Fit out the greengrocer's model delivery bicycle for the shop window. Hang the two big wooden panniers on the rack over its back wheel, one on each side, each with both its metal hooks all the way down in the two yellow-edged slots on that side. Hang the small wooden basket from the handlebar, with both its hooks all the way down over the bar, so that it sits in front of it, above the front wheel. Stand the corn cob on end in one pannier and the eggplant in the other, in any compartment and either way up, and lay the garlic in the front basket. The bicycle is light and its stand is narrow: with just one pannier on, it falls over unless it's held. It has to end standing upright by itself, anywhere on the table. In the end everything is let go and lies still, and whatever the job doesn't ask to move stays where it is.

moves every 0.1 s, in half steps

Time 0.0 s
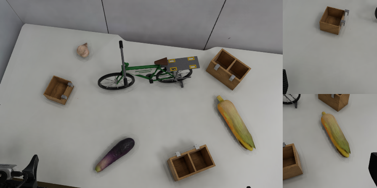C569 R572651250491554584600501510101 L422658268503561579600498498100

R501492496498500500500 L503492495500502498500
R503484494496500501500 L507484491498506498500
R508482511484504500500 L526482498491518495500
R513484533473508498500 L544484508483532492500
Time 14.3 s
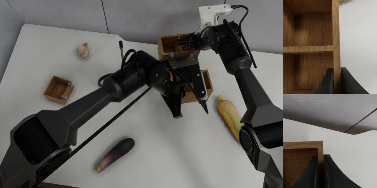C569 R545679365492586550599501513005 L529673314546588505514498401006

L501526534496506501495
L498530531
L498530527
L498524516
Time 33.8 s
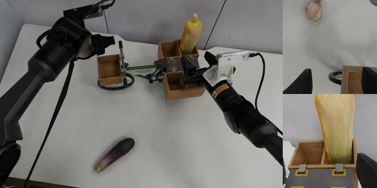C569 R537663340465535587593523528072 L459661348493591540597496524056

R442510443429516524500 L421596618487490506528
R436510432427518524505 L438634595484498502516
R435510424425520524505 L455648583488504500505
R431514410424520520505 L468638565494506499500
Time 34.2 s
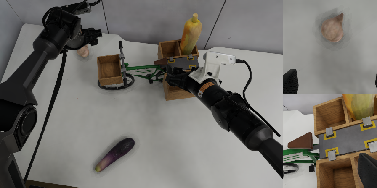C569 R526665330467562571591542506077 L447683362490594532596501527079

R428516401422522521500 L477622556498506498500
R425520391422524517500 L489586540
R424522387419526513500 L494560527
R420538384418528507500 L500532516
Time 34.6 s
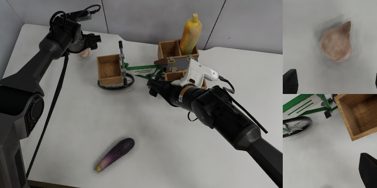C569 R513667314466583544585547476079 L444697368491595531597500525079

R419548382416530503500 L501516510
R418564384417534497500 L503508506
R418574388418536493500 L503506506
R420592398426540490500 L503506504
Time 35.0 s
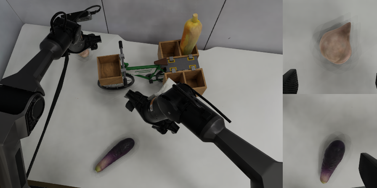C569 R500675298470594513579532447079 L444697368492594532597500525079

R421606408432540487500 L503506504
R433606426446536487500 L501504504
R448600443458530488500 L503502504
R469574462473520492500
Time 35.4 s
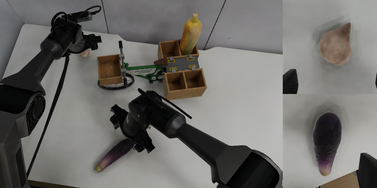C569 R487694285476596487566506425079 L444698369492594532597500525079

R480552474483512494500
R490526487494506497500
R493510493
R497502494
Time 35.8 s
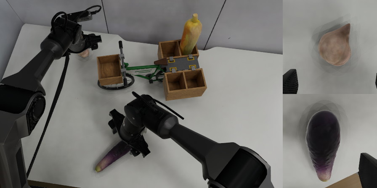C569 R486699283477596484563502423079 L444698369492594532597500525079

R499502494
R501502496
R501502496
R501502496
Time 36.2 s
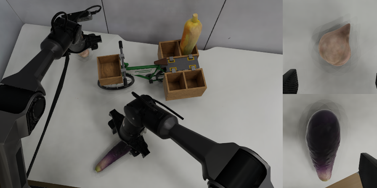C569 R485699283477596484563502422079 L444698369492594532597500525079

hold
hold
hold
hold
R499512496 L499510504
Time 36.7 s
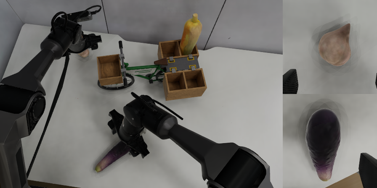C569 R485699283477596484563502422079 L444698369492594532597500525079

R499522494 L497520508
R494544489498502500500 L498540514
R494564483496502503500 L495556521502500502500
R492564483 L493556523
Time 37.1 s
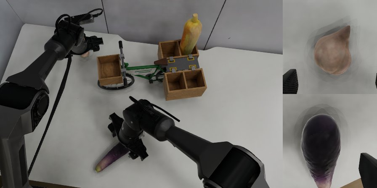C569 R485704282477596483562501421079 L445703370492595532597500525079

R490558485 L493550521
R490544489 L491534519
R491534491 L490524517
R497522492500498500460 L492512513502498502460
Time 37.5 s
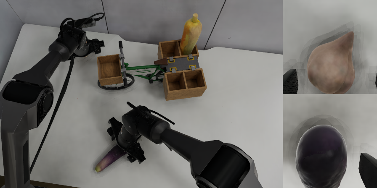C569 R483713280476596483561501421072 L445712373492595531597500524072

R499512494500498500460 L491504507502498502460
R501506496500500500460 L491500505502498502460
R501504496500500500476 L492498503502500502477
R503504495500500500479 L492498503502500502481
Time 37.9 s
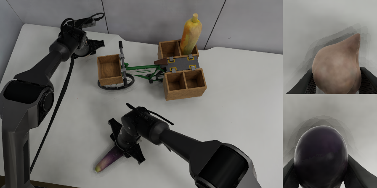C569 R483713280476596483561501421042 L445712373492594532597500524042

R503504495500500500480 L492498503502500502482
R503502495498500500481 L492498501500500500482
R501500496 L494500499
hold
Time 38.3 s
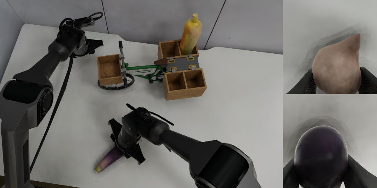C569 R483714280476596483561502421042 L443712374492594533597500525041

hold
L504500497
L504500497
R502488500 L502488498
R502476500 L502476498
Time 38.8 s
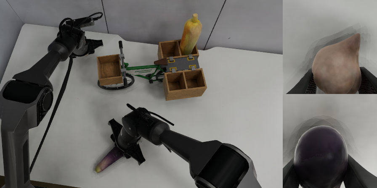C569 R483713279476595483561501421042 L443712374492594532597500525041

R504446501502498500490 L504444497
R503418508506496501490 L506414497502502502490
R516392532525484503490 L525378491505520503490
R530376555541472505490 L542358484507536505490
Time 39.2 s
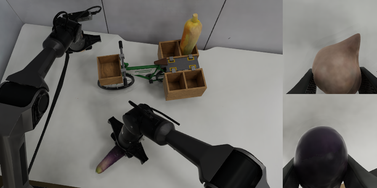C569 R485702280476596486565505425042 L443700373491594533598502520041

R543372577557462504490 L562350467509556505490
R553376590567456503490 L577350455509568505490
R560384597573458502490 L577358441510576503490
R563386605575460504490 L575370427510578503490
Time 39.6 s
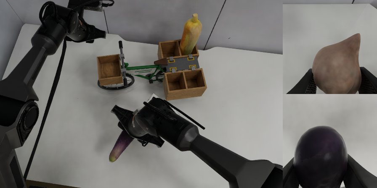C569 R492685290475597508579525445042 L453678368501592539599503489041

R561384611579464503490 L573386411512580498490
R563384610581466503490 L574396403512580496490
R565382608583468501490 L574418393511578492490
R569382606585470499490 L575434387509576491490
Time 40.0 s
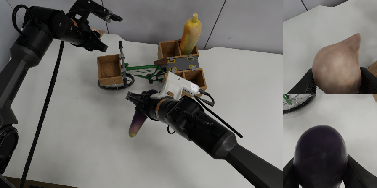C569 R504667307468584544587544479042 L464658352524589540582503444041

R574382601586470494490 L570466394505566489490
R580382596587472490490 L566490404501556490490
R587388587587474484490 L547512433499536492490
R593392578586474478490 L531522461499522494490
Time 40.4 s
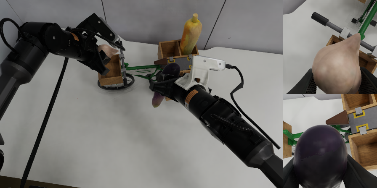C569 R519653321464561571591540511042 L473657338538587531563499423041

R598410565583476469490 L518514483499510496490
R599422557580476463490 L513502494
R587454545565478461490 L510494499
R575478534553480462490 L510494499
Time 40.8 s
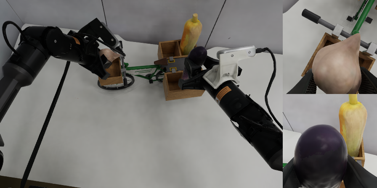C569 R536646330465540585594514532042 L473659337539587529561499421041

R545494520537484473490 L510492499
R522500513524488485490 L510492499
R503496510513492494490 L508494499
R499490508508496499490 L506494499
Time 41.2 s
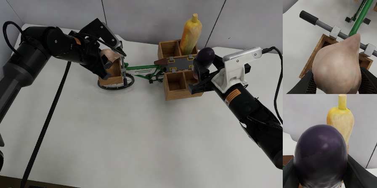C569 R540649331464535586593501538042 L474659336540587529561498421041

R499484508508498501490 L504494501
R497484508508498501490 L502496502
R497484508508498501490 L500496502
R499482508506498503490 L500496502
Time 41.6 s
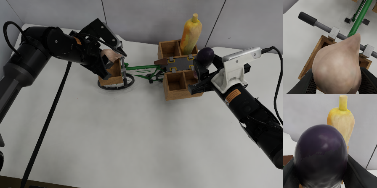C569 R540648331464534587592500539042 L474659336540587529561498421041

R499484506
R499486506
R499490504
R499492504
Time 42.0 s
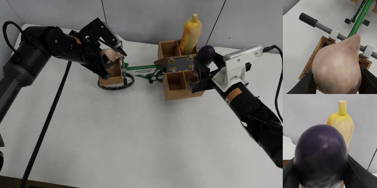C569 R540647332463532587592500539042 L474658336541587529561498421041

hold
hold
hold
hold
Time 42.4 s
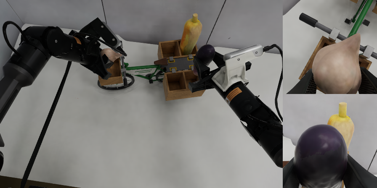C569 R540647332463532587592500539042 L474658336541587529561498421041

hold
R502508500 L500506500500506500490
R502516500 L498510500500510502490
R502534500502502502490 L496516499501528504490
R504552497503502504490 L494522499499542508490
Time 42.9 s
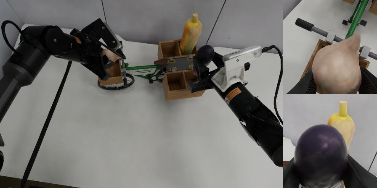C569 R540649333462531587592500540042 L475658336543586528553501415041

R504566497 L490532497496562513490
R504568497 L489540493492574515490
R504566497 L486542490492574515490
R504562497 L486540488492570513490
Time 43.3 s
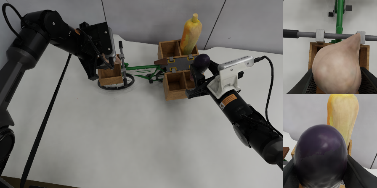C569 R540660333462530588592501539042 L474661337545589511517503401041

R503558495 L488548489491550509490
R503556495 L491556491491532505490
R503546495 L493556493490514503490
R506538497 L493552493492506503490
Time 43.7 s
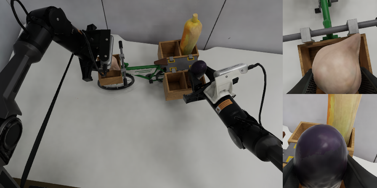C569 R540668333462530588592501540042 L474667336544590502499503400041

R506532497 L493548493492502501490
R505528495 L493546495492500501490
R505520495 L493538495492500501490
R505514495 L493530495492498501490
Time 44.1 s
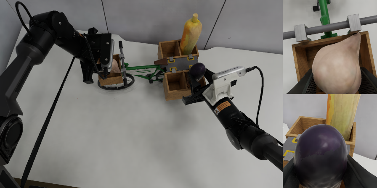C569 R540671333462529588592501540042 L474670336544590502498503400041

R505508495 L493526495492498501490
R505506495 L493524493492500501490
R505508495 L493522493492500503490
R503508495 L493522493492500503490
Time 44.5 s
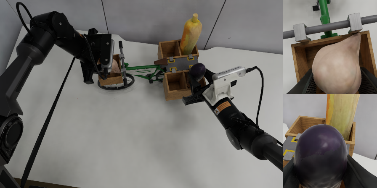C569 R540671333462529588592501539042 L474671336544590501498502400041

R503506495 L493520495494498501490
R502504498 L495514495
L497510496
hold
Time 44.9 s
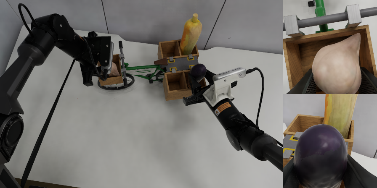C569 R541672332463530588592501539042 L473673335543590499499499400041

hold
hold
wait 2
R500500500500500500528 L500498500500500500514
R500500498500500500528 L500498500500500500509
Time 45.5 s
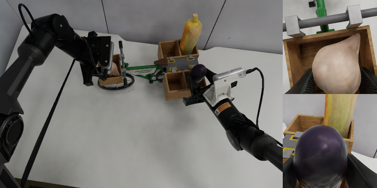C569 R541672332463530588592501539049 L473673335543590499499500400043

R500500498500500500520 L500498500500500500505
hold
hold
hold
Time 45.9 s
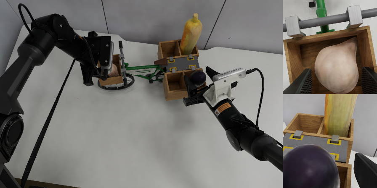C569 R541672332463530588592501538068 L473673335543590499499500400050

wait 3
R503496492 L494488501502500500500
R507492481 L490480501506498499500
R517484459 L482460500512496498500
R523474444 L474442502516494498500
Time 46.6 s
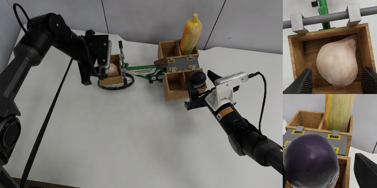C569 R542672329463531588592501538068 L472671336544590501500501400050

R526456442506500499500 L471426508520492497500
R523442444510498499500 L468420516524492499500
R513416476520498501500 L479424539528494498500
R505400505527498502500 L490426562532496500500
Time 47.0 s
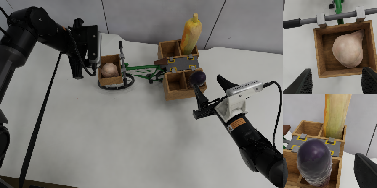C569 R545661321463523590592498539068 L468659339545588515504515401050

R505388552537500507500 L498442559528496498500
R510376585548502512500 L499462549520496499500
R513384597550504511500 L498486529510498501500
R516402591545506508500 L498498516
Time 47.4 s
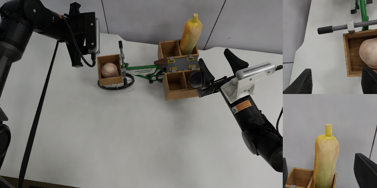C569 R546643333463499593593494536068 L468652346546585524506524403050

R513428565533506502500 L497500510
R512446543524506501500 L497500508
R507468523514504500500 L497500508
R506484513506502499500 L497500505
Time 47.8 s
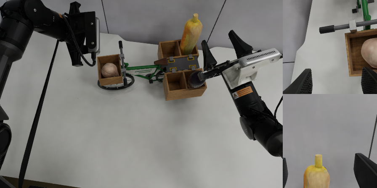C569 R547635340465487593594490534068 L468652346546585525506525403050

R505492507 L499500504
R505496507
R505496507
R505496505
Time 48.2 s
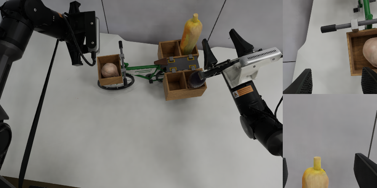C569 R548635340466486593594490533068 L468652347546585525506526404050

R505500503
R503502504
hold
hold
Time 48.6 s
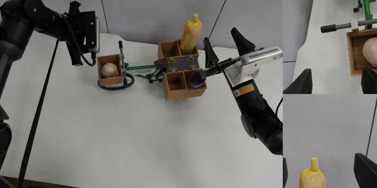C569 R548634341466486593594489532068 L468652347546585525506526404050

hold
hold
hold
hold
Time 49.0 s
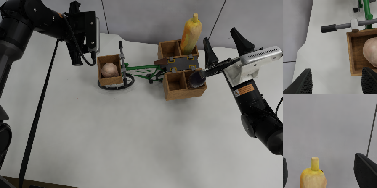C569 R548634341466486593594489533068 L468652347546585525506526404050

hold
hold
hold
hold
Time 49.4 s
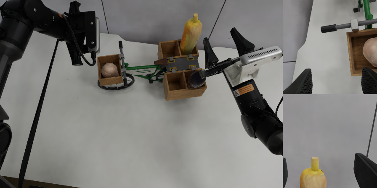C569 R548634341466486593594489533068 L468652347546585525506526404050

hold
hold
hold
hold
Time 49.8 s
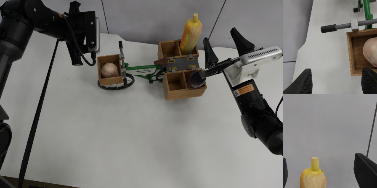C569 R548634341466486593594489533068 L468652347546585525506526404050

hold
hold
hold
hold
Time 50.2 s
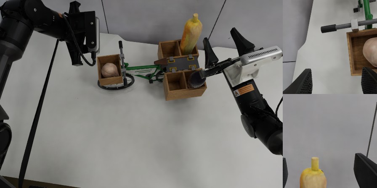C569 R548634341466486593594489533068 L468652347546585525506526404050

done
